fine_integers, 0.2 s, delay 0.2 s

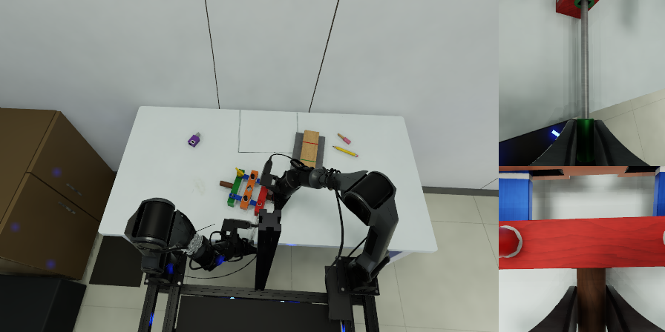R 247 -47 30, 7 25 -97, 97 -25 1, 20. L 80 42 28, 37 -53 -76, -24 -85 48, 13. Camera -179 21 1016, 49 3 -87, 4 -100 -1
24660,-4734,2961,-23491,-18159,-3156,1978,8015,4172,2757,25270,-1750,5772,1296

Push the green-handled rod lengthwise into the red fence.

24607,-4847,2943,-23443,-18147,-3043,0,9281,3611,3068,25146,-1523,5916,1030
